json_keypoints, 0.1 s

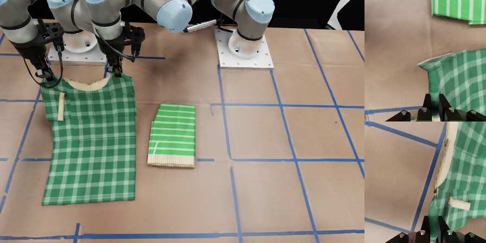R 323 -372 163, 0 1 -100, 96 29 0, 12. L 301 -152 164, 0 0 -100, 100 -9 0, 11. Camera 860 6 810, -50 7 -86, 3 100 7
{"right": {"points": [323.3, -372.6, 283.2, 307.8, -376.7, 163.2, 338.1, -367.4, 163.1]}, "left": {"points": [301.0, -151.7, 284.5, 316.8, -153.5, 164.5, 285.5, -150.6, 164.4]}}

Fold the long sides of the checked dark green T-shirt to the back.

{"right": {"points": [315.1, -382.5, 265.9, 305.2, -385.1, 145.9, 324.2, -378.7, 145.9]}, "left": {"points": [286.6, -162.2, 265.7, 296.7, -163.3, 145.7, 276.8, -161.8, 145.7]}}
